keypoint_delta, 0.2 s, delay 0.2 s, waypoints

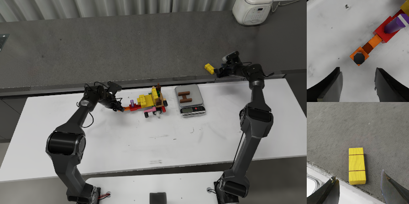R 349 778 703, -43 61 66, 84 -1 55, 50. L -209 825 496, 16 94 29, 84 2 -54, 39. Camera 933, -1 85 53, 100 2 0

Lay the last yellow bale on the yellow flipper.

R499500500505502501497502497 L504505504512494507503497509
